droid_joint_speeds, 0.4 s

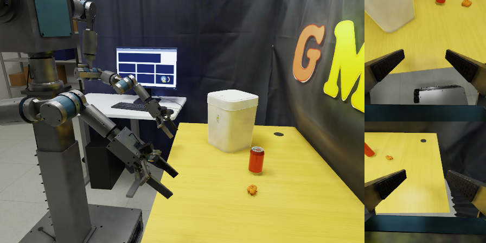R joints 111 -76 -87 -78 17 52 -9, 627 -392 207, 74 0 -67, 2 -100 2, 92. L joints -82 -94 128 -91 32 55 -42, 524 205 108, 63 -7 -77, -8 -100 3, 93. Torso joints 248. Base. Camera 734 -981 620, -13 93 -34, 99 14 0

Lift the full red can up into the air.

[0.00, 0.00, 0.00, 0.00, 0.00, 0.00, 0.00, 0.01, -0.11, -0.13, 0.85, 0.32, 0.51, 0.29, -0.74, 0.01, 0.000, 0.000, 0.000, 0.000]
